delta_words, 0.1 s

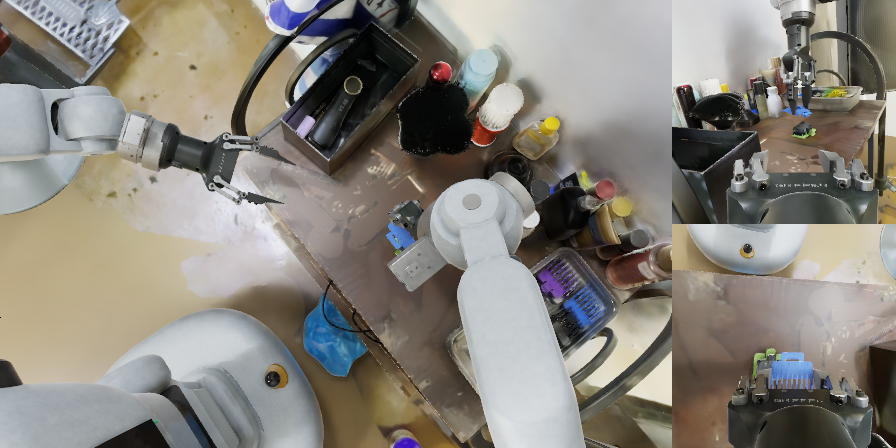R 105 891 156, -16 98 15, -62 -22 76, 50. L -80 879 235, 94 23 -24, -28 14 -95, 61. Camera 962, 0 98 19, 100 0 0

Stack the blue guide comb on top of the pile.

R right 6 up 2 near 1 tipnear 2 tipright 1 close 12 L right 0 tipaway 0 open 1
